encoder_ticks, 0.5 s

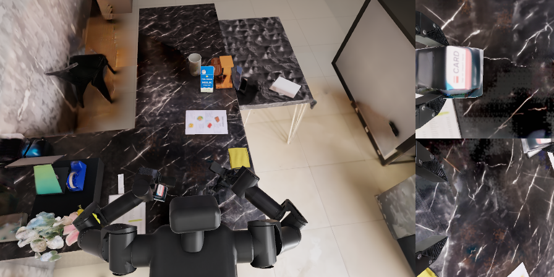R joints -22 -40 39 -122 -13 69 30, 421 -105 131, 31 40 -86, 86 -50 8, 92. L joints -30 48 -55 -117 -50 46 -94, 369 233 126, 1 8 -100, -99 16 1, 76. Camera -133 -30 1499, 52 -3 -85, -4 -100 1
1798,1593,2497,661,1903,2836,2389,92,1712,2595,1427,718,1482,2573,975,76

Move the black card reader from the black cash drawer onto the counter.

1740,1582,2579,655,1914,2848,2439,92,1640,2483,1312,796,1440,2632,975,35
